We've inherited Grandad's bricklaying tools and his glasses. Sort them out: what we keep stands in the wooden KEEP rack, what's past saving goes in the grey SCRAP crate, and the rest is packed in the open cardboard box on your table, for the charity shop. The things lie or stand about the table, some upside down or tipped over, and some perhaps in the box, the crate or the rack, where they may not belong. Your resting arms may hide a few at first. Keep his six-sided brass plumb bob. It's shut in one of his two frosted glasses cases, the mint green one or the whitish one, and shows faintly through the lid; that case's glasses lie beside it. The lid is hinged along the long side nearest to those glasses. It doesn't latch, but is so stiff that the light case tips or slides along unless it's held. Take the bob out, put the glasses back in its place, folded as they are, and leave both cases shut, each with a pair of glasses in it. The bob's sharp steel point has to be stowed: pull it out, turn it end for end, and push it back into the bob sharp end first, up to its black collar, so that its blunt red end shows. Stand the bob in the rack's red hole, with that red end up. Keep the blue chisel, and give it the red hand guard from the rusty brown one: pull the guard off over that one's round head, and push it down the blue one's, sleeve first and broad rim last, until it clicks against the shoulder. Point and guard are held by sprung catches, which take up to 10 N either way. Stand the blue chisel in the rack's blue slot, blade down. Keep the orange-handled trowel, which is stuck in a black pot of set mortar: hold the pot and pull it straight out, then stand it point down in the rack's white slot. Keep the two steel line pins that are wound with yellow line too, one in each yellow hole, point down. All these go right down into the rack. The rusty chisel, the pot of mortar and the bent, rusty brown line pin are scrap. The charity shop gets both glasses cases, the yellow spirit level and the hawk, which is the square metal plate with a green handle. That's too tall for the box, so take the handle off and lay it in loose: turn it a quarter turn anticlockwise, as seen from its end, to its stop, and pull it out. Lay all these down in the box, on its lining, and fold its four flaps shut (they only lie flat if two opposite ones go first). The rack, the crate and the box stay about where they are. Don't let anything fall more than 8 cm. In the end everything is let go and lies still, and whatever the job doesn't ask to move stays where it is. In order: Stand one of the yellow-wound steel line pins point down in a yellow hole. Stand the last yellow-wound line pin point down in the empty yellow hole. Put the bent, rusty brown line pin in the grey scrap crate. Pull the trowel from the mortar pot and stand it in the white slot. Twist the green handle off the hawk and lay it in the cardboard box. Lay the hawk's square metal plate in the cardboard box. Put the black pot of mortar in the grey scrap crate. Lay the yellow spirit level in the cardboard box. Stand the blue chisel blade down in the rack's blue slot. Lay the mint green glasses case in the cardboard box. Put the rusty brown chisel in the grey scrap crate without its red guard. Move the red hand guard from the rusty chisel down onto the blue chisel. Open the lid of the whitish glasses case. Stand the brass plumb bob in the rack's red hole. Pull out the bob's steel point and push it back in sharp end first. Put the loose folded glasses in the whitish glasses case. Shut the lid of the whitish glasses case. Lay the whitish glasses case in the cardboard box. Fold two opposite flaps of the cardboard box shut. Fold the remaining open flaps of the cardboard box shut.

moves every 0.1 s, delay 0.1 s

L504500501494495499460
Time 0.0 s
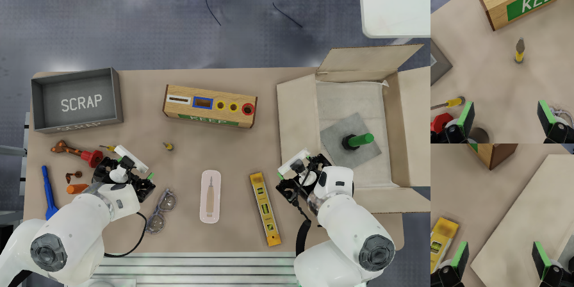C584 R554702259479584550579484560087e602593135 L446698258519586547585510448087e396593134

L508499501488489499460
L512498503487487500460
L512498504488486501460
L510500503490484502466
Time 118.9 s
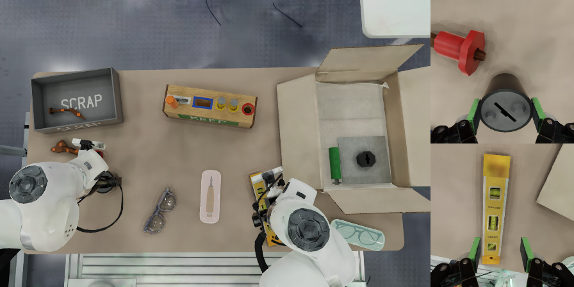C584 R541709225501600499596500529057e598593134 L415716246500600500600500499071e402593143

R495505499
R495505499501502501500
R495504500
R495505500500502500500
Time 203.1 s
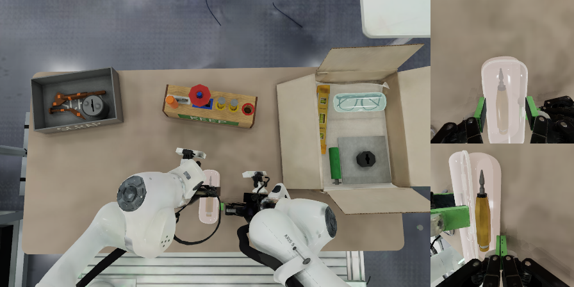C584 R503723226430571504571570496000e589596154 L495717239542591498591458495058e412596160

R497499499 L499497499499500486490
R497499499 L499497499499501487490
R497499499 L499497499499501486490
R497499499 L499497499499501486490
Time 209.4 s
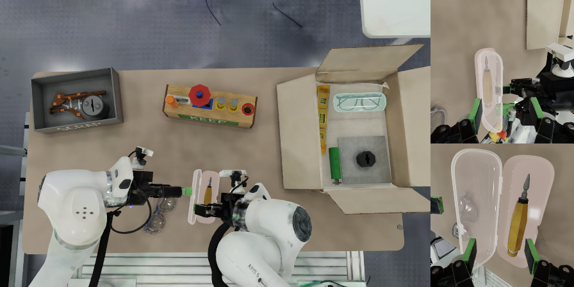C584 R490716227437578504578563496068e586596154 L480699239582557496557418497068e411594146

R501504500
R501504500
R501504500
R501504500
R501504500
R501504500
R501504500
R501504500
R501504500
R501504500
R501504500
R501504500
R501504500
R501504500
R501504500
R501504500
R501504500
R501504500
R501504500500500500471
R501504500500500500471
R500504500499500500474
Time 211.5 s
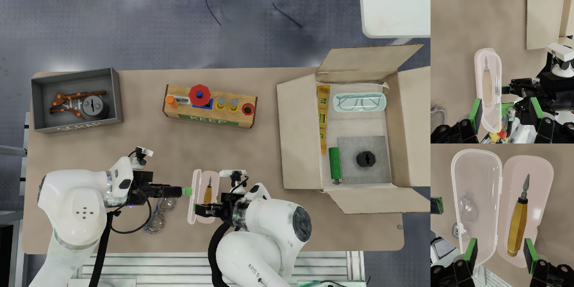C584 R490716227437578504578563496061e586597154 L480699239582557496557418497068e411594146

R499502499500500500484
R499498501500500500493
R498496501
R499498499
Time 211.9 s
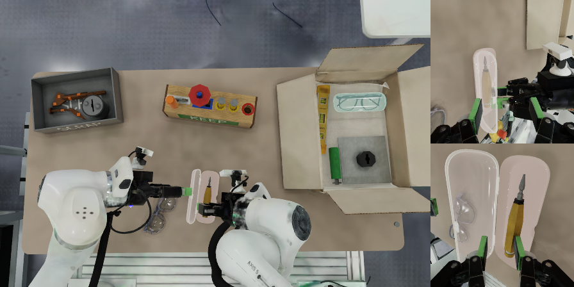C584 R490717227437578503578563495040e586597155 L480699239582557496557418497068e411594146

hold
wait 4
R510491504496498496491
R519483508492496491491
R521482512489494489494
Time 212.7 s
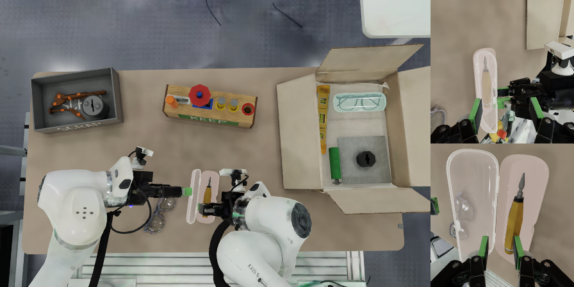C584 R492715227440580499580560494034e587597154 L480699239582557496557418497068e411594146

R513491510490495490500
R504500507494497494500
R502501508495497494500
R502500507494497494500
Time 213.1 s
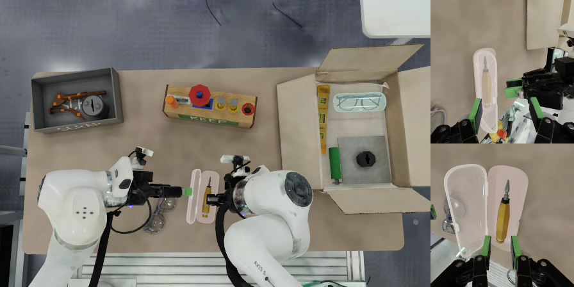C584 R498711231452587485588547493031e588597158 L480699239582557496557418497068e411594146

R503500510493496493500
R502502509494497494500
R501502508494497494500
R501500508494497495500
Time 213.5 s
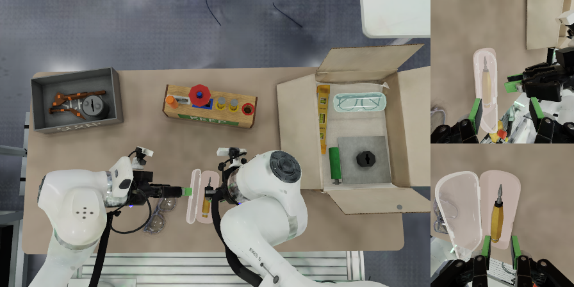C584 R499711233461589476592539494031e587599163 L480699239582557496557418497068e411594146

R501501507495497496500
R500501505
R498500502
hold
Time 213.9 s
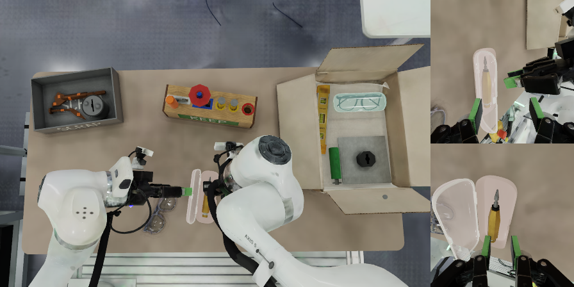C584 R500712235466589470594534494031e585601168 L480699239582557496557418497068e411594146

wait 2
R492508498500504500500
R487514496499507500500
R487515495500506501500
R492511497500503501500
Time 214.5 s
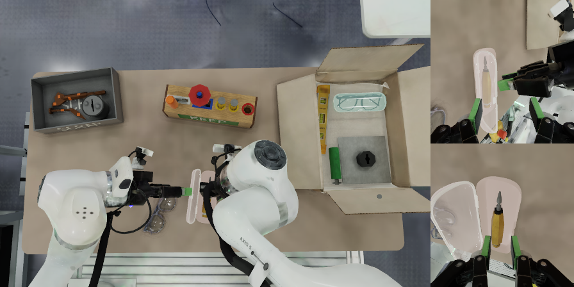C584 R497715234465589472594533489031e584602169 L480699239582557496557418497068e411594146

R494508498
R493509497
R495507499
R497505500
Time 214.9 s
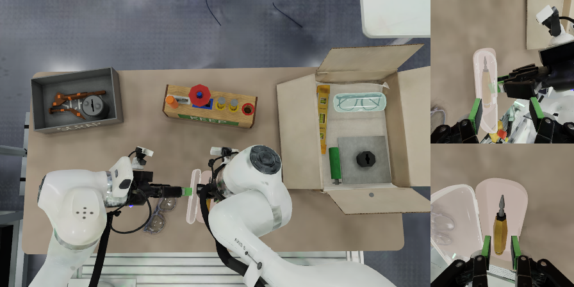C584 R494718233464589473593534487031e583602170 L480699239582557496557418497068e411594146

R498506499
R497509498
R497511498
R497509499
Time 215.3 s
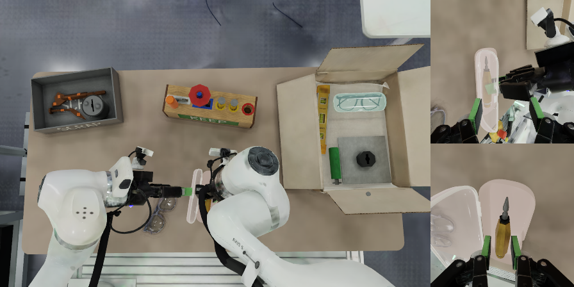C584 R493721232464589472593534487031e583603171 L480699239582557496557418497068e411594146

R498503500500501501469
R498501500500501501469
R499500500500500500472
R500500500500500500478
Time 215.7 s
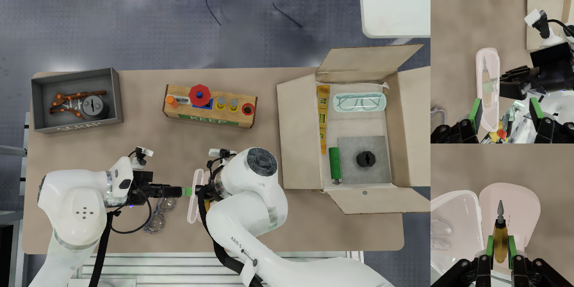C584 R493722232464589473593534486021e582603171 L480699239582557496557418497068e411594146

R500500500500500500478
R500500500500500500478
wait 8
R505487503
R510473507
R509473506
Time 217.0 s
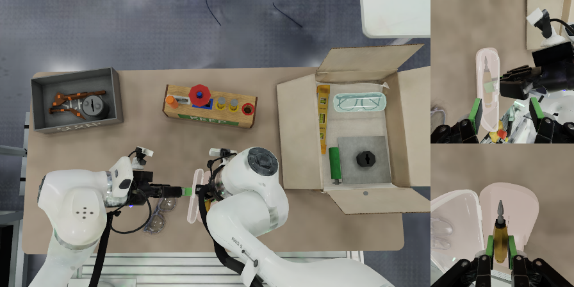C584 R495717233463589473593534486021e583603170 L480699239582557496557418497068e411594146

R508481510505496503490
R506488516511493506490
R510485522514492507490
R511485520514491507490
